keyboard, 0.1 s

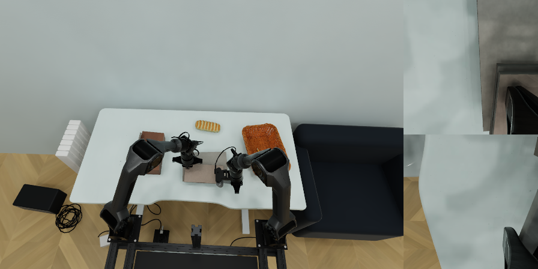R 188 1080 377, 17 98 -5, 5 4 100, 14. L -56 1073 466, -1 100 0, 100 1 -5, 0. Camera 1138, 1 85 52, 100 -1 0

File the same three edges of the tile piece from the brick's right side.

R> x7
